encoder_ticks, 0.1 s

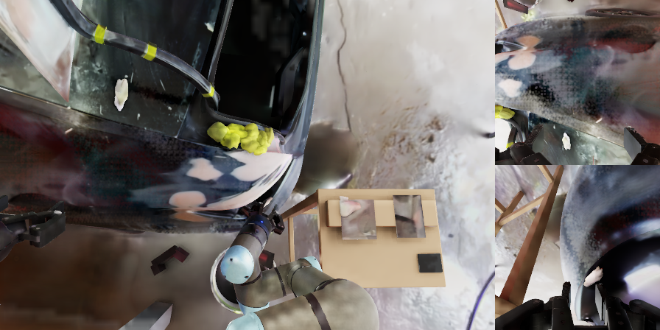R joints 114 -47 130 -204 -120 38, 488 -81 889, 60 -27 -75, 38 93 -3, 30. L joints 72 -127 112 -104 -82 -15, 375 358 1380, 50 0 -87, -1 100 -1, 87. Camera 339 38 2003, 23 -3 -97, 12 -99 6
3347,1517,3530,-276,684,2485,30,2872,602,3319,864,1113,1873,87

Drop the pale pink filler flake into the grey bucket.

3347,1517,3526,-273,684,2485,30,2872,602,3319,864,1113,1873,87
